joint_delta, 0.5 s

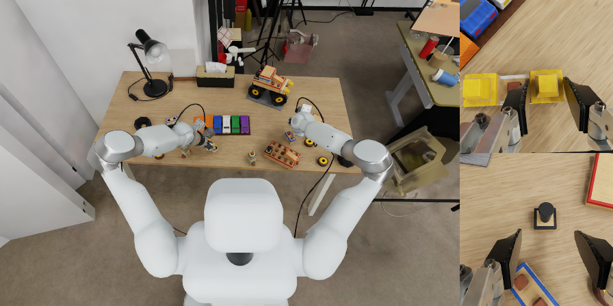R joints 46 52 -101 76 145 -14 39, 737 -309 79, 59 -15 -79, -25 -97 0, 52. L joints -52 -57 114 -86 -107 20 11, 616 125 36, 36 -37 -86, -72 -69 0, 31. Camera -171 20 1177, 55 2 -84, 2 -100 -1

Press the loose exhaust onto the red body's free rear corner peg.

R493503500491498500495501 L501501500498501499496515
